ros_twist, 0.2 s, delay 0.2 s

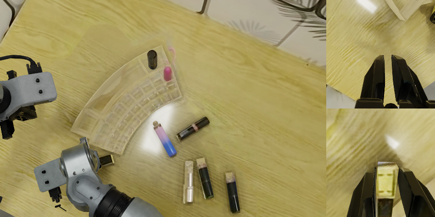R 214 130 16, -9 14 -99, 79 61 1, 21. L 281 242 120, 1 -16 -99, -79 -61 9, 9. Camera 271 -33 746, 16 6 -99, 33 -94 -1

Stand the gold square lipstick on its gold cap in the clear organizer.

right_twist: {linear: {x: -0.006, y: -0.006, z: 0.061}, angular: {x: 0.01, y: -0.09, z: 0.13}}
right_gripper: {position: 0.010}
left_twist: {linear: {x: 0.000, y: 0.000, z: 0.000}, angular: {x: 0.00, y: 0.00, z: 0.00}}
left_gripper: {position: 0.008}
